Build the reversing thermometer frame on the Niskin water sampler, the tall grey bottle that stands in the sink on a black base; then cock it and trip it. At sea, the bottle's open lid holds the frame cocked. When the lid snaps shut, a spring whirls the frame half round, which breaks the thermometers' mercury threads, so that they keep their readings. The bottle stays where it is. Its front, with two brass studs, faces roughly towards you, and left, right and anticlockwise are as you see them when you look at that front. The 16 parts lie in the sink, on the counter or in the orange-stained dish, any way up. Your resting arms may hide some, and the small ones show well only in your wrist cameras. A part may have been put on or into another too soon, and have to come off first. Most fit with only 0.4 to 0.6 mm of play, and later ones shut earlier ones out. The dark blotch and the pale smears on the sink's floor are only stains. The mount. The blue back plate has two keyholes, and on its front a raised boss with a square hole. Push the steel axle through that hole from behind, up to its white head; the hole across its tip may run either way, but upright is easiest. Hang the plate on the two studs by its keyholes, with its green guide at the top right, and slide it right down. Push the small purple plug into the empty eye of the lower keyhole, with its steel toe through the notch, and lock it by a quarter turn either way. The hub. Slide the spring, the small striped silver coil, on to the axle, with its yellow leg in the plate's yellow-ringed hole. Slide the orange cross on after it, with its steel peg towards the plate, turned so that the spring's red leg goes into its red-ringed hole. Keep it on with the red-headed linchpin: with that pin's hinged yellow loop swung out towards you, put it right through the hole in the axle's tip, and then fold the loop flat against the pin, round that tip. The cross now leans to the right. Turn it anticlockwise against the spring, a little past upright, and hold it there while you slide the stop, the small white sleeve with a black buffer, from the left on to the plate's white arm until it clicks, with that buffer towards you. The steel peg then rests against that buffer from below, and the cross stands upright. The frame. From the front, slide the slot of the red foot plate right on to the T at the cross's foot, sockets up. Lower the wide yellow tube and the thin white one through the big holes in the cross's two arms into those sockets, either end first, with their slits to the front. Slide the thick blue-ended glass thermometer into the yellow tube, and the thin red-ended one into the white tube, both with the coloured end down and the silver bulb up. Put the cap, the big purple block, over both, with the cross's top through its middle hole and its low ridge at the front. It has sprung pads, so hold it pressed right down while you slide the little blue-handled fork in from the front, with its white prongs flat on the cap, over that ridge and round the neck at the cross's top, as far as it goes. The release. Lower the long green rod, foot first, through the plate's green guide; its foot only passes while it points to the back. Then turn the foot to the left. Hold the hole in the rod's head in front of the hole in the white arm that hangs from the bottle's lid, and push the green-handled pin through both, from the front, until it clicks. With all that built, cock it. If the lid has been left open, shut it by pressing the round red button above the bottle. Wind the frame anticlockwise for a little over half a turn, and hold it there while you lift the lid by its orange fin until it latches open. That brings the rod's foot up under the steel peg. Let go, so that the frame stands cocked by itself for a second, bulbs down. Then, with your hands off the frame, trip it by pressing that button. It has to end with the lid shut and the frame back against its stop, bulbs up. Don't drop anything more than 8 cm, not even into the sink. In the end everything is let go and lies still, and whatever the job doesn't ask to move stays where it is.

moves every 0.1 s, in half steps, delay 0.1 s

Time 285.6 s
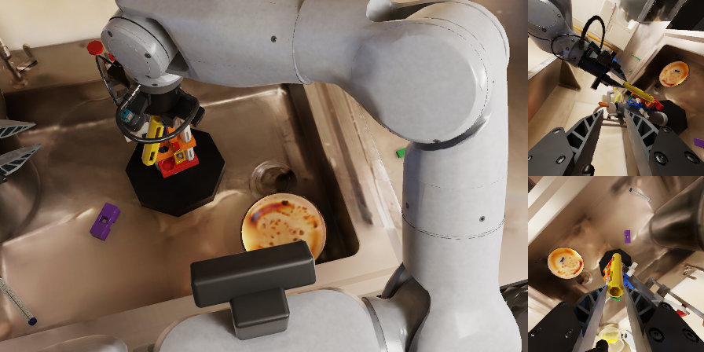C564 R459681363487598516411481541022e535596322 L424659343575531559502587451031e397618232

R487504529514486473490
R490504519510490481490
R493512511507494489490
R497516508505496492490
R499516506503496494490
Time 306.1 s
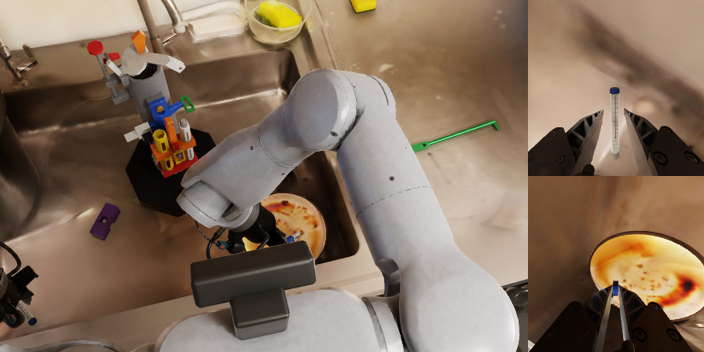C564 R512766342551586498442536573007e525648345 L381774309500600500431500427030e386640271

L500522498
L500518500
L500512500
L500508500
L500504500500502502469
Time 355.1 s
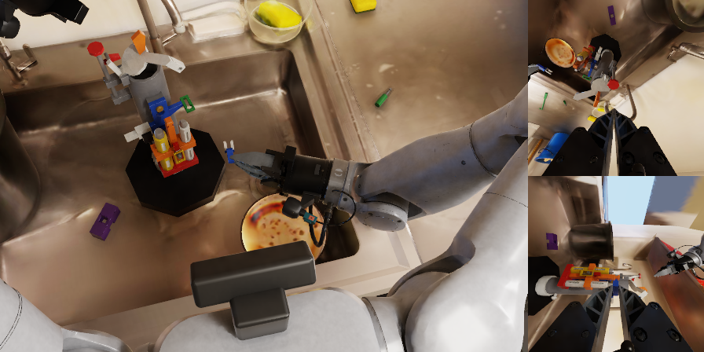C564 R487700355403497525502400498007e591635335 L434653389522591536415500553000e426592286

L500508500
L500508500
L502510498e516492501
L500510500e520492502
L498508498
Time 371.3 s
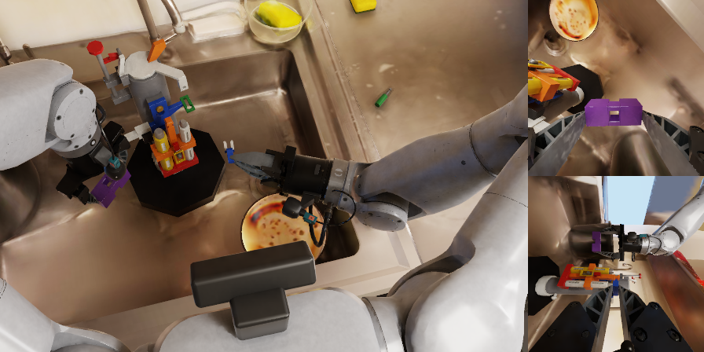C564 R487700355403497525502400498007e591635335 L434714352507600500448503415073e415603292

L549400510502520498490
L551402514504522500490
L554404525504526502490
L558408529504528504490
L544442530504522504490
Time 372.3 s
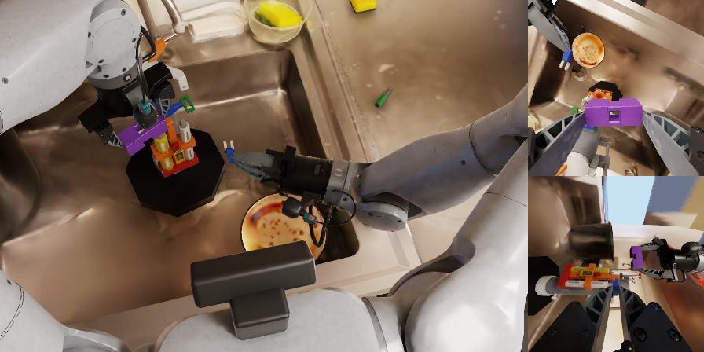C564 R487700355403497525502400498007e591635335 L453684360503600501422503437073e427594291

L516498519502512504490
L516504523502514504490
L518508526500514504490
L518508526499512506490
L514508521501510506490
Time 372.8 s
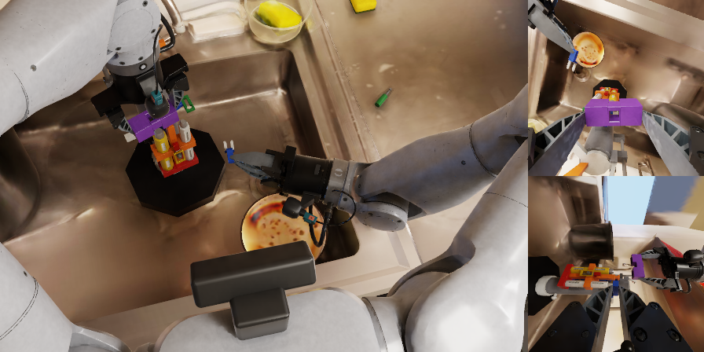C564 R487700355403497525502400498007e591635335 L457685365500600501417500445073e431595295

L514508519502510504490
L511506513502508502490
L507510509
L505514508500504502490
L505516508
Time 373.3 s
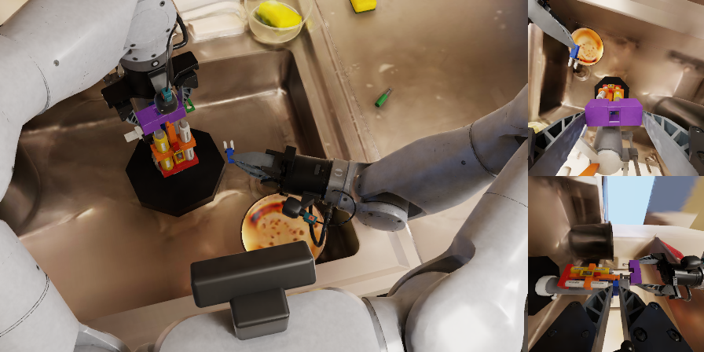C564 R487700355403497525502400498007e591635335 L458687368497600502414499449073e433596298

L505514506
L503512506500504500490
L501512506
L503510506
L503510506500502502490
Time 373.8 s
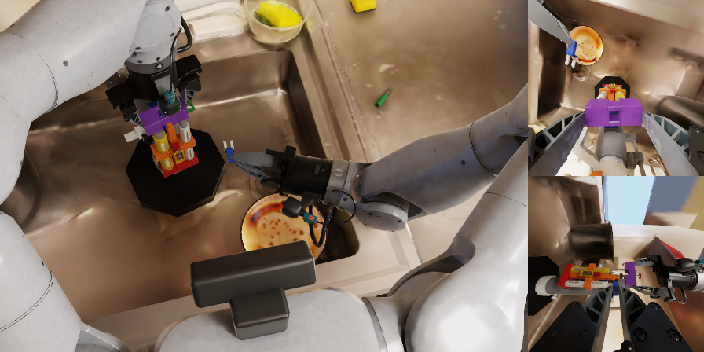C564 R487700355403497525502400498007e591635335 L459690370497600502413499450073e434598300

L501508506
L502508504
L502508504500502500490
L502508504
L502508504500502502490
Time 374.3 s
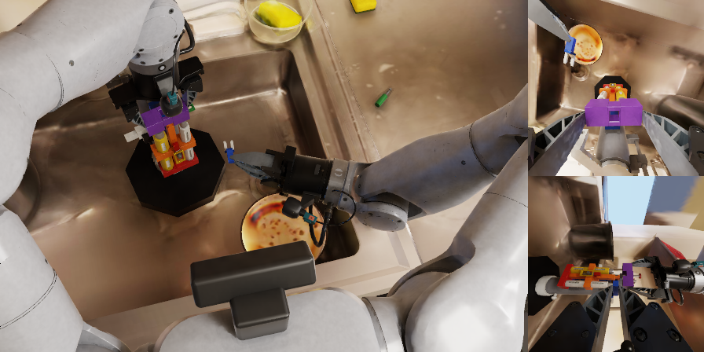C564 R487700355403497525502400498007e591635335 L459692371496600502413498451073e435598302

L502508504
L502508504
L501508506502502500490
L501508506
L502510502500502502490
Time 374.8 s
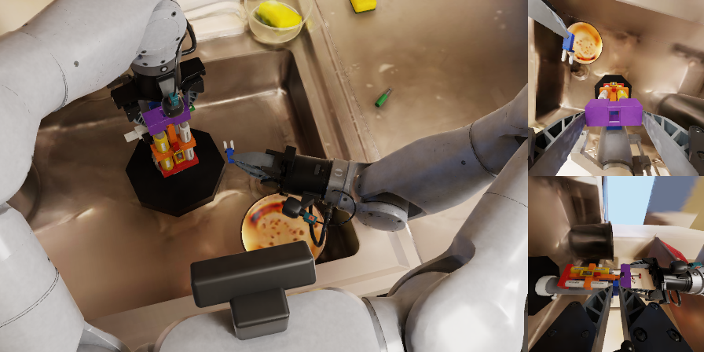C564 R487700355403497525502400498007e591635335 L459693372496600503412498452073e435599303

L502508502
L502506502
hold
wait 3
L500504504502502500490
L500506504
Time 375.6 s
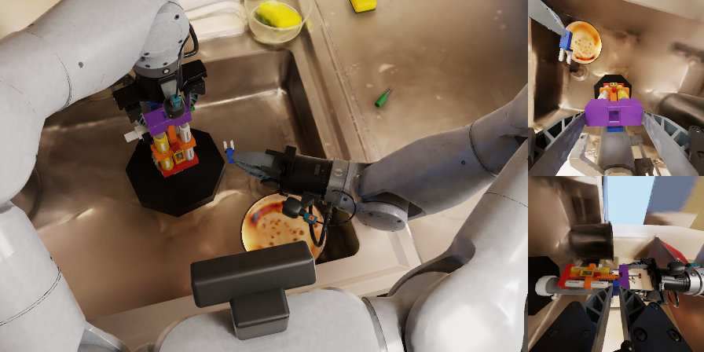C564 R487700355403497525502400498007e591635335 L459694373495600504412497453073e435600303

L500506500
L500504500
hold
hold
hold
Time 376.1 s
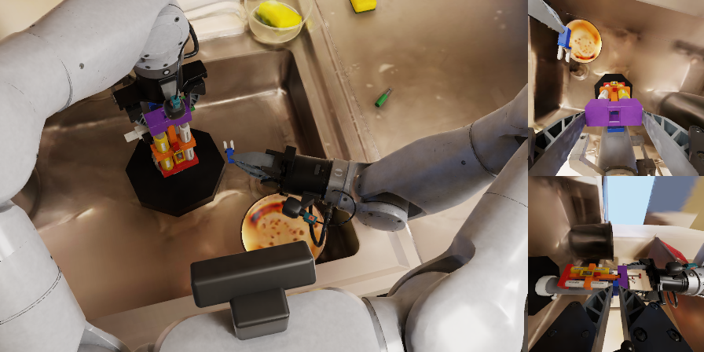C564 R487700355403497525502400498007e591635335 L459695373495600504412498453073e435600304

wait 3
L500502498
L500502500
L500504498
L500508498
L500508498
L500508498
L500508498
L500508498
L500508498
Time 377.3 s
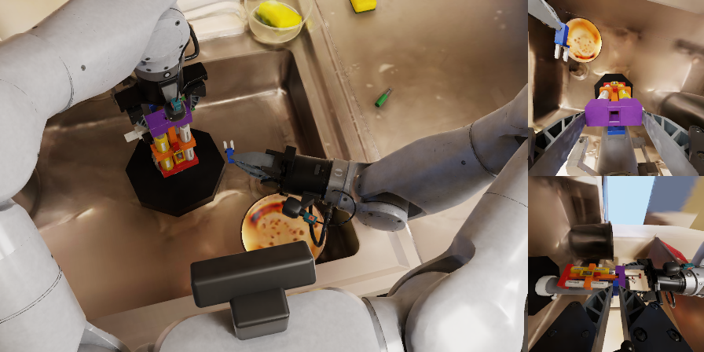C564 R487700355403497525502400498007e591635335 L459697373495600504412498453073e435600304

L500508500
L500510498
L500510498
L500508498
L500506498
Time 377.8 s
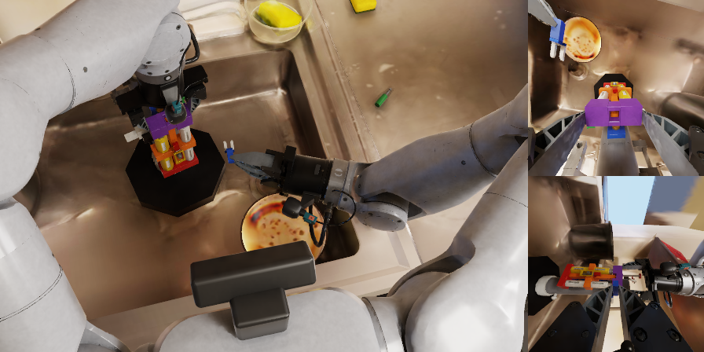C564 R487700355403497525502400498007e591635335 L459699373495600504412498453073e435601305

L500506498
L500506498
L500506498
L500506498
L500508498
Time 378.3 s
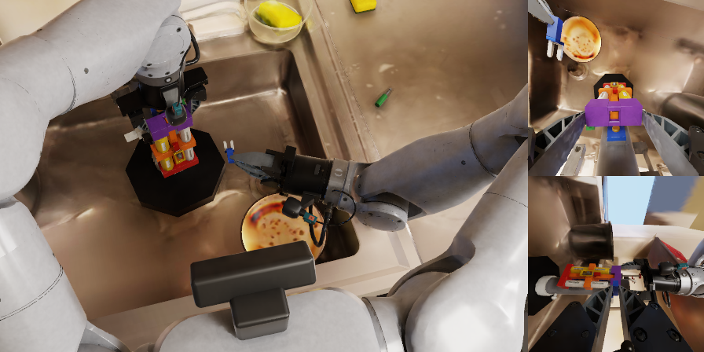C564 R487700355403497525502400498007e591635335 L459700373495600504412498453073e435602305

L500508498
L500508498
L500508500
L500508500
L500508498
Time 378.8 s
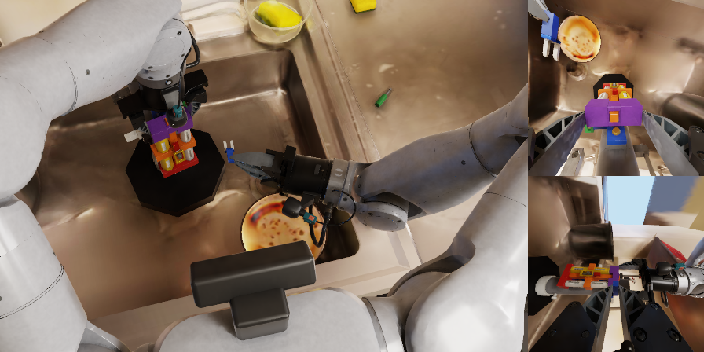C564 R487700355403497525502400498007e591635335 L459702373495600504412497453073e435602306

L500506500
L498508498
L498508498
L500508498
L500510498
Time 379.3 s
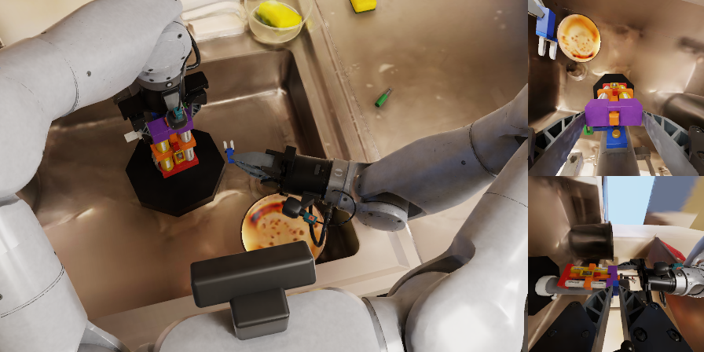C564 R487700355403497525502400498007e591635335 L459703373495600504412498453073e435602306

L498510498
L498510498
L498510498
L500500500
hold
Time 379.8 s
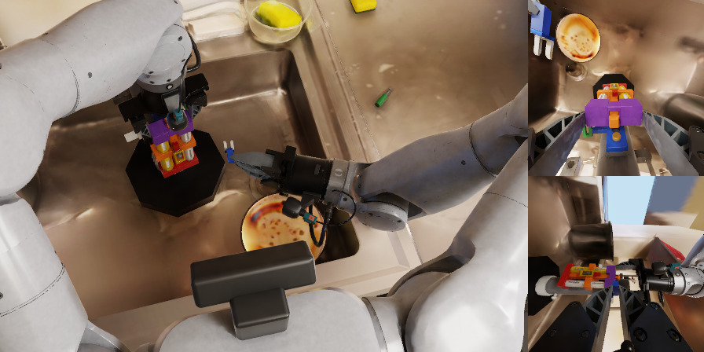C564 R486700355403497523503400498007e588635337 L459704373495600504412497453073e435603307

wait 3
R470496499500486502494
R442492499500472502494
R434490500500468500494
R442492501500472500494
R452494502500478500494
R472498502500488500494
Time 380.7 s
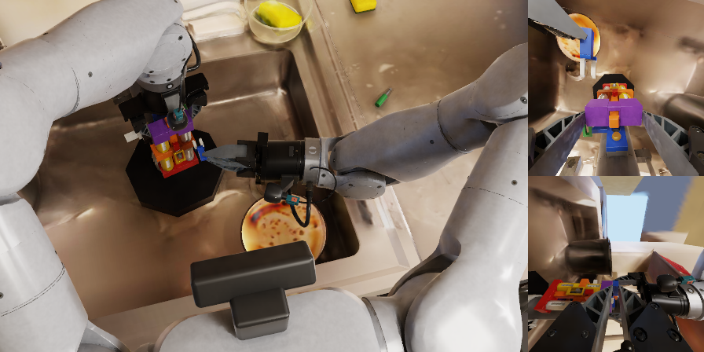C564 R473698355400496501504400500007e580634341 L459704373495600504412497453073e435603307

R479498506500492500494
R481498510500492500494
R481496512500494500494
R485498511500494500494
R487498509
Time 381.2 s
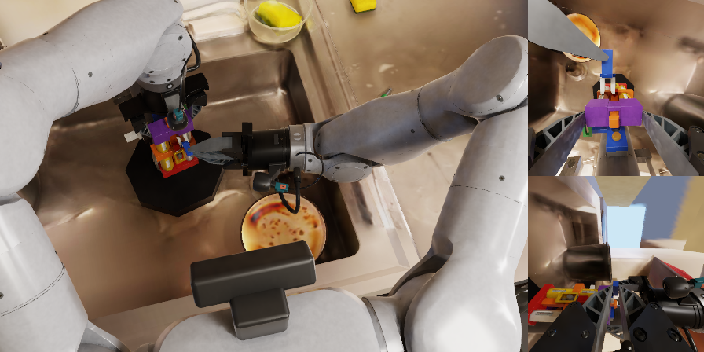C564 R469697357400497495503400501007e575634344 L459704373495600504412497453073e435603307

R489498507500496500494
R490500505
R489500507500496500494
R490498505
R494498503
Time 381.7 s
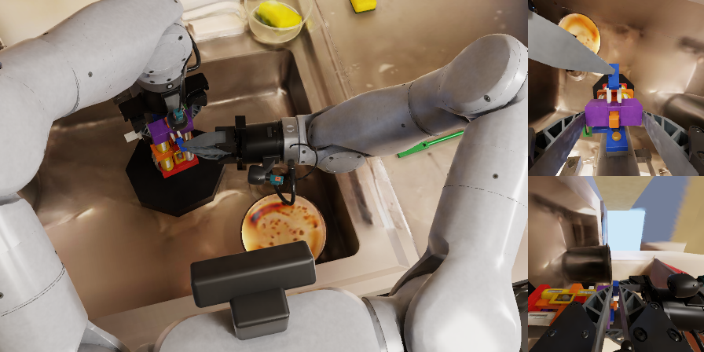C564 R466697359400497492503400500007e572635345 L459704373495600504412497453073e435603307

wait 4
R500500502
R500502504
R499502506500498502494
R501502506
hold
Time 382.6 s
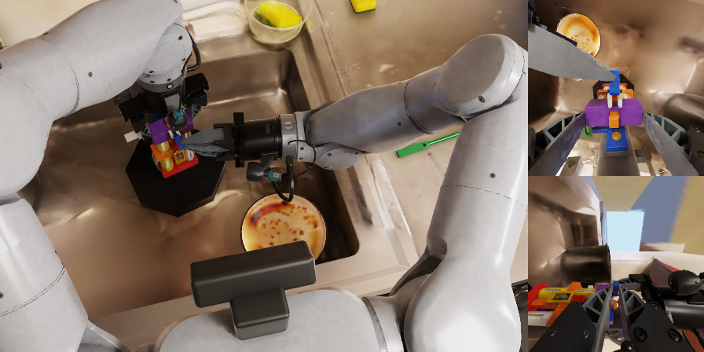C564 R466697360400496491504400501007e571635345 L459704373495600504412497453073e435603307

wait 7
R498500502
hold
R498500504
R497498506
R497498506
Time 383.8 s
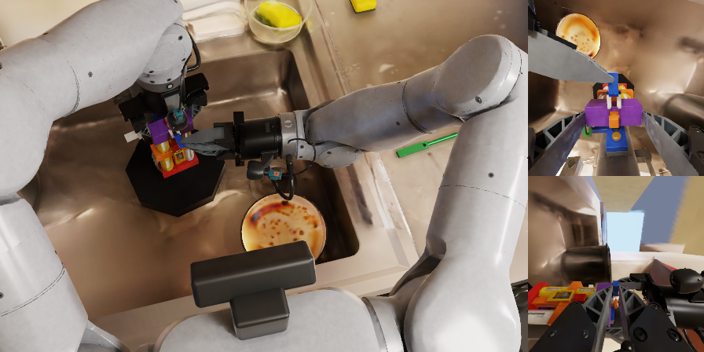C564 R466697361401496491504400501007e570636346 L459704373495600504412497453073e435603307

R495498506
R495500506
R498500504
R498498504
R497498506
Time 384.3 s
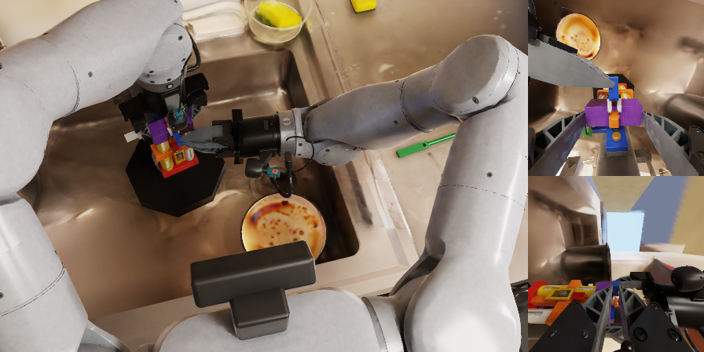C564 R465697362401496491504400501007e570636346 L459704373495600504412497453073e435603307

R497498506
R497500506
R495500506
R495498506
R495498508
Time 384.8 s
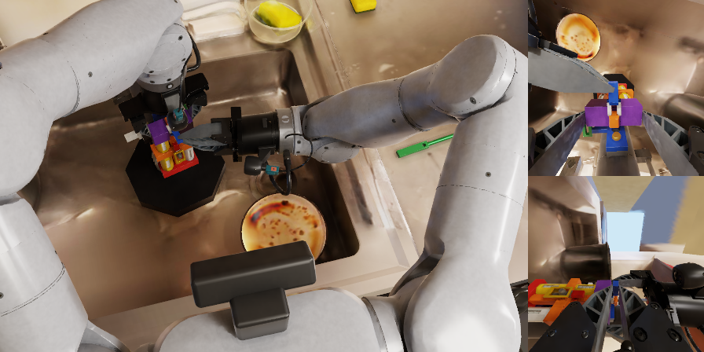C564 R465697363401496491504400501007e569636346 L459704373495600504412497453073e435603307

R495498510
R493498511
R495500510
R495500510
R495500510
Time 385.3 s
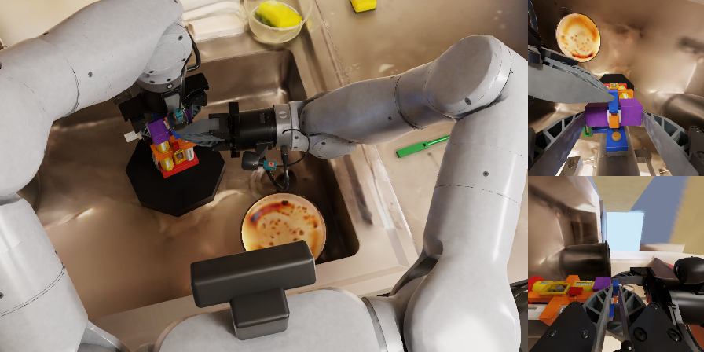C564 R464697365401496491504400501007e568637346 L459704373495600504412497453073e435603307

R493498511
R495498510
R497500506
R498500504
R500500500
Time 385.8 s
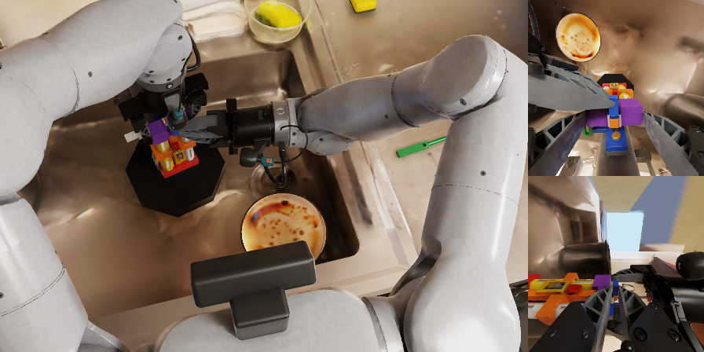C564 R463697366401496490504400501007e567637347 L459704373495600504412497453073e435603307

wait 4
R500500502
R498500504
hold
hold
L500498500
L502496498
L502494498
L502494500500500500514
L502494500500500500509
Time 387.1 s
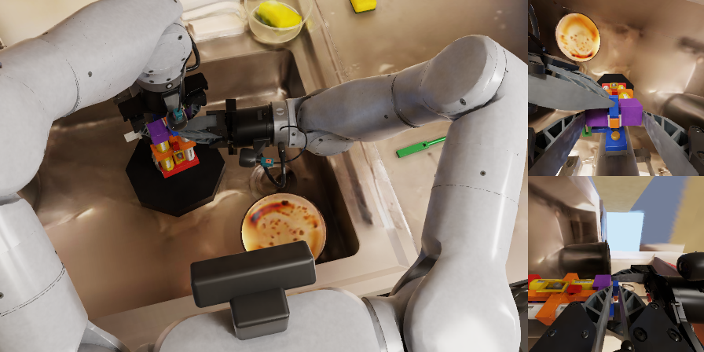C564 R463697366401496491504400501007e567637347 L459703373495600504412497453073e435603307

L502496500500502500507
L502496500
L502496502
L502496502
R502502500500498500514 L502496500
R502502500500498500510 L502496500
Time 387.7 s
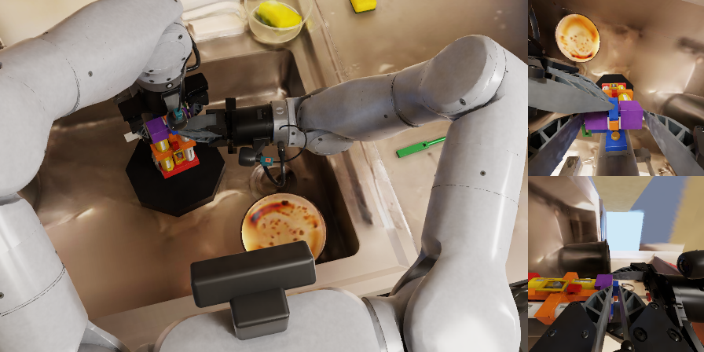C564 R463697367401496491504400501009e567637347 L459703373495600503412497453080e436603307

R500500498500500500506 L502496500
R500498496 L502496500
L502496500
hold
hold
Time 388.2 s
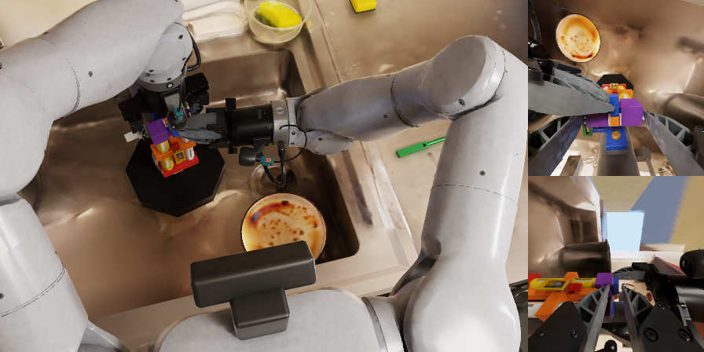C564 R463697367401496491504400501017e568637347 L459703373495600504411497454080e436602306

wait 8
R510500501 L500488500
R522502502 L500476500
R528502504 L502470502
R528502504 L502468502
R526500504 L502468502
R518500504 L500478502
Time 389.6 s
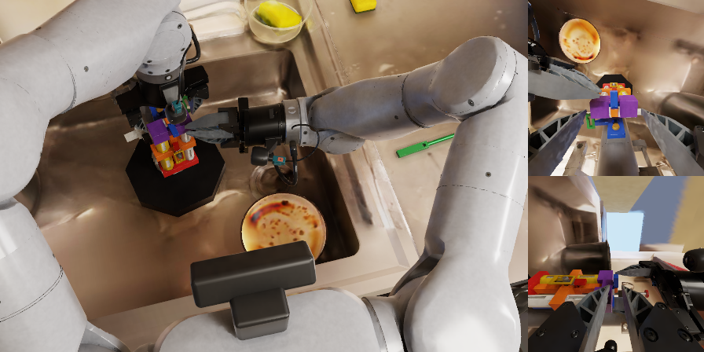C564 R469697367401496490504400501017e571637346 L460696372495600503411497454080e436601305

R516492503 L500490502
R520486502
R524482504
R524482504
R522482504
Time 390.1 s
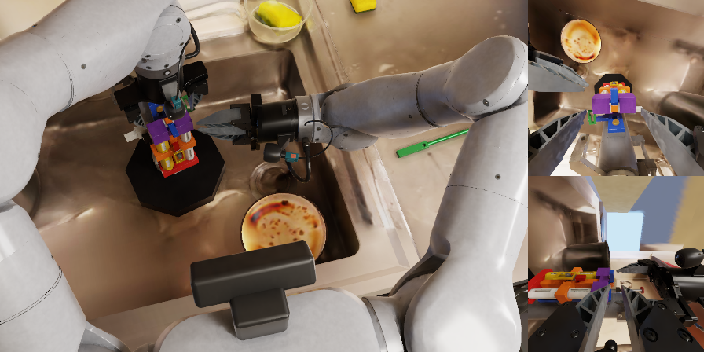C564 R474694368401496490504400501017e574634344 L460695373495600504411497454080e436600304

R518484504
R512490503
R520462502500500500510 L500462500
R532434503500500500510 L500422500
R522448506502500500507 L501440508
